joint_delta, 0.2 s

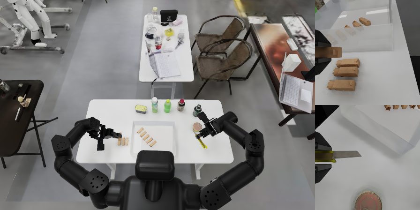R joints -99 -59 122 -91 -89 51 21, 438 -299 150, 3 35 -94, 59 -76 -27, 23. L joints -69 61 -95 -70 -65 -54 18, 432 288 105, 13 -66 -74, 0 74 -67, 17. Camera -91 -18 1378, 54 2 -84, 4 -100 0

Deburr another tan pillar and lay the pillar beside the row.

R531534499547459510448477 L489487491522500489457483
